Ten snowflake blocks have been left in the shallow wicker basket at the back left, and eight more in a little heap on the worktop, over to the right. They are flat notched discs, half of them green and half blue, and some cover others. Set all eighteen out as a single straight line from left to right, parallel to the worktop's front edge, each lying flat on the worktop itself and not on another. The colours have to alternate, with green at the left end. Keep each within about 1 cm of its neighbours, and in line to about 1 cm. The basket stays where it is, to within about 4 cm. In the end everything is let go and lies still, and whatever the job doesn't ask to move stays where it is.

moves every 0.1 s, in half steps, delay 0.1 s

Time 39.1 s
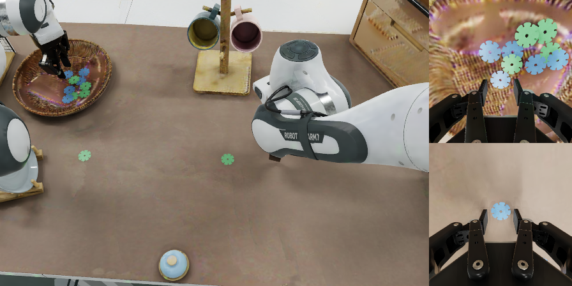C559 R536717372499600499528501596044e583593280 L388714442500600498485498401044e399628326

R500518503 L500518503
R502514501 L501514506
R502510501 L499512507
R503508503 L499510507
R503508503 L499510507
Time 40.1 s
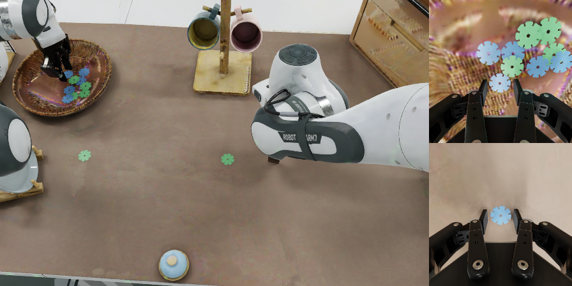C559 R536719372499600498528502596044e583594281 L388716443500600499485499401044e399628326

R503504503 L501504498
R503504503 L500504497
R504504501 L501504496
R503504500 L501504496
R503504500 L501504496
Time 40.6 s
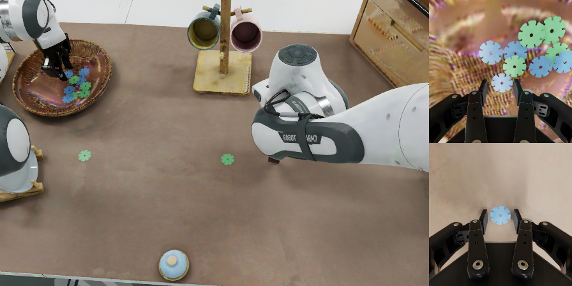C559 R536719373500600499527501596044e583594281 L388716443500600500485500401044e399627326

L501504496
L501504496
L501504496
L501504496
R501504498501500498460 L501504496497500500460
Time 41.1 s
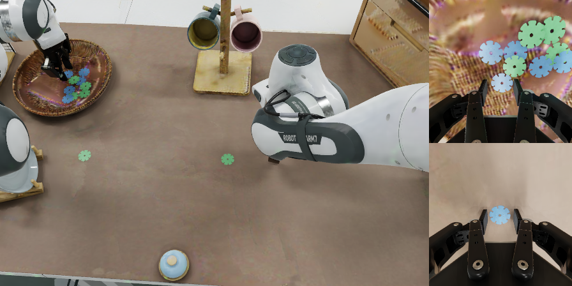C559 R536719373500600499528501596044e583594281 L388716443500600501485501401044e399627325

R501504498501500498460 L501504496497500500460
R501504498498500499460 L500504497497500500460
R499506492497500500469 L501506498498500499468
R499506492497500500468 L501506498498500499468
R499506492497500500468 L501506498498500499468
